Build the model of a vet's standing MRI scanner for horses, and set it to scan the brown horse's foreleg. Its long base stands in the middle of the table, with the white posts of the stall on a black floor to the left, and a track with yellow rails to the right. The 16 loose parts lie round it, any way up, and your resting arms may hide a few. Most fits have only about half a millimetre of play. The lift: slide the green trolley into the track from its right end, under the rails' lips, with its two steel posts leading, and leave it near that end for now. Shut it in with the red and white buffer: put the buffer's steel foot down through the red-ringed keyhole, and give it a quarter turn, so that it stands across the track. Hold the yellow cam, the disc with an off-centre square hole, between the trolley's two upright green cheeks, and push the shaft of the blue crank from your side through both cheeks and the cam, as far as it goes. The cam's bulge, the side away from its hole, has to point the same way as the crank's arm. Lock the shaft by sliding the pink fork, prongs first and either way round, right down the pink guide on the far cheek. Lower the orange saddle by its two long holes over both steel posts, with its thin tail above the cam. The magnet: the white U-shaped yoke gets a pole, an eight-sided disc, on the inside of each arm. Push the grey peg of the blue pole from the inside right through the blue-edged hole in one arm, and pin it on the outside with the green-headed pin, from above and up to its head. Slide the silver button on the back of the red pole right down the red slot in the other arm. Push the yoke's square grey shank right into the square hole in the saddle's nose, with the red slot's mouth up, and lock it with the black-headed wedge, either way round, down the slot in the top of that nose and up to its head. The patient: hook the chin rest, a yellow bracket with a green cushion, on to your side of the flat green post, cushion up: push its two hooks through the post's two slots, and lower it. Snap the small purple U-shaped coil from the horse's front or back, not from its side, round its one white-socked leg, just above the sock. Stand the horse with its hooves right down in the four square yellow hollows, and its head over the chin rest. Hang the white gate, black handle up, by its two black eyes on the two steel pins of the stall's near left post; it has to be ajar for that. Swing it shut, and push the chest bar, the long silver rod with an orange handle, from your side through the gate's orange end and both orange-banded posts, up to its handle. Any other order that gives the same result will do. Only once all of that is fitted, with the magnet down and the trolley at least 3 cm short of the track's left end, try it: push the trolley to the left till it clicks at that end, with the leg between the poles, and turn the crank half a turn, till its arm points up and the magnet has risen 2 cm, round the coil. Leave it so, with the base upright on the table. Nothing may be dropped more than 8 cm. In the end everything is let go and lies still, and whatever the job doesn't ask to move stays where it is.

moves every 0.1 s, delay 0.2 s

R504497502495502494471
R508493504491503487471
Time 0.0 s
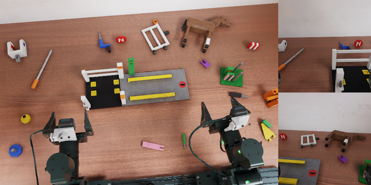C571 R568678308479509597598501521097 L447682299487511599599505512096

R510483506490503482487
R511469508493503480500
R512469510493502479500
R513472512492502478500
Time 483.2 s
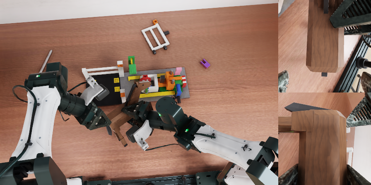C571 R491694297414545523470418548050 L476686294562578492557447437078

R491490499503499503490
R489487499504499504490
R487484500504499505490
R488482501504500505490
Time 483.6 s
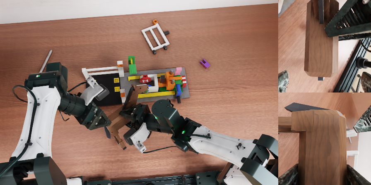C571 R489697295415547521467419549050 L476686294562578492557447437078

R490481503504500505490
R492479505504501505490
R493479505505501505490
R493480505504500505490
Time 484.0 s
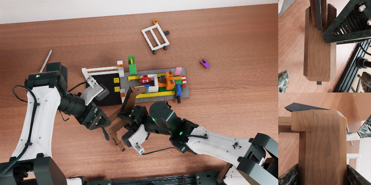C571 R488698294414548520466419549050 L476686294562578492557447437078

R493480504504500505490
R494482503504500505490
R497486502503500504490
R499490501
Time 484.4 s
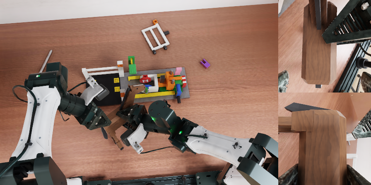C571 R486696295414546521468418547050 L476686294562578492557447437078

R499492501
R499493501
R500495500
R500497500
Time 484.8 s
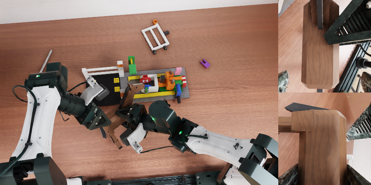C571 R486694295413544522470417546050 L476686294562578492557447437078

hold
hold
hold
hold
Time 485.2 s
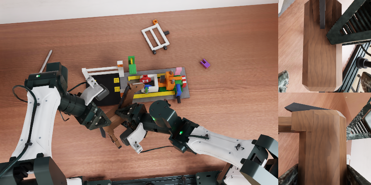C571 R486693295412543522471416546050 L476687294562578492558447437078

L505507500
L510514499
L509514497
L511516490495500499500
L511516491496499498500
L510513490496499498500
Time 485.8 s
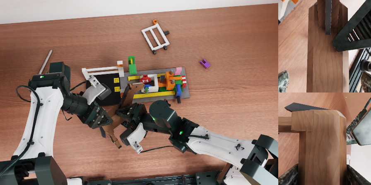C571 R486692295412543522471416546050 L477689296562579494558450436078

L510512490496499498500
L511510491497500498500
L510509490497500498500
L510508490497500498500
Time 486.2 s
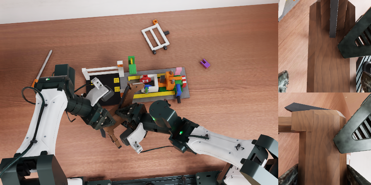C571 R486692295412543522471416546050 L479693296561579494559449437078

L510508491497500497500
L509507491497500497500
L509507491497500497500
L509508491497500498500
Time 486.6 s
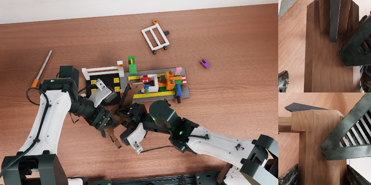C571 R486692295412543522471416546050 L481695296561579493559449437078

L508507490497500498500
L506505490497500498500
L505504491498500498488
L505503492498500498488
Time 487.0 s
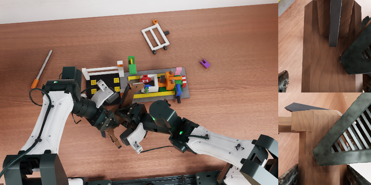C571 R486692295412543522471416546050 L482696295561579493559449437078

L505503492498500498494
L505502492498500498500
L504501494
L502499497
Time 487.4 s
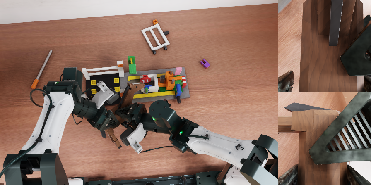C571 R486692295412543522471416546050 L482697294562578492559448438067

L501498498501500499492
L501498499501500499492
hold
hold
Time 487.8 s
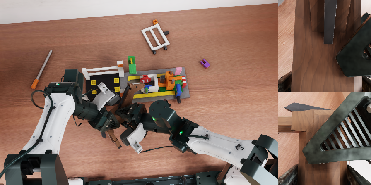C571 R486692295412543522471416546050 L483697293563577491558446439061

hold
hold
L499500500500500500479
L499500500500500500479
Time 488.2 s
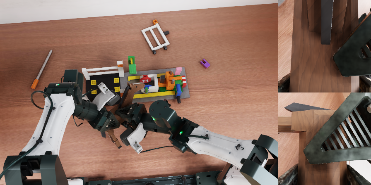C571 R486692295412543522471416546050 L483697293563577492558446439059

L500500500500500500488
L500500500500500500488
L500500500500500500488
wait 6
R500501500500500500516
R500501500500500500516
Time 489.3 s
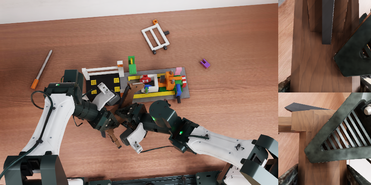C571 R486692295412543522471416546050 L483697293563577492558446439052

R501502500499500499511
R502505499 L500498501
R502504499 L501498501
R501502499 L501498502
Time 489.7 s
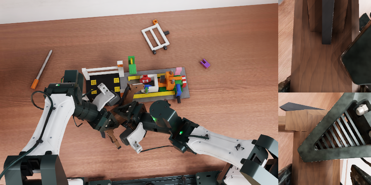C571 R485692295412541523472415545064 L483698293562578491558446439052

L501498501
L501498501
L501498501
L501498501
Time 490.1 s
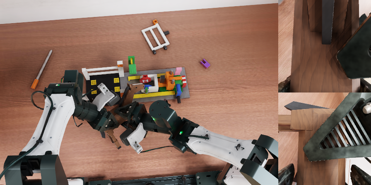C571 R486693295412543522470416546064 L483698293562578491558447439052

L501498501
L501498501
L501498501
L501498501
L500498501
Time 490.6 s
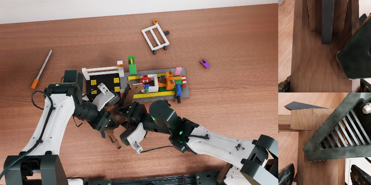C571 R486692295412543522470416546064 L483698293562578491558446439052

L500498501
L500499502
L500499502
hold
L487493497501497497490
L474488492501494495490
L467485490503494493490
L465483491510493492490
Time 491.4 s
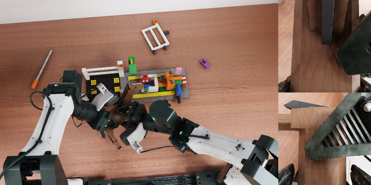C571 R486692295412543522471416546064 L481696292564576492559445441052

R504509501 L465481492515492491490
R505512502499502497500 L477485493513496493490
R505512502499502497500 L483488493515496494490
R505513501499502497500 L483488494517494493490
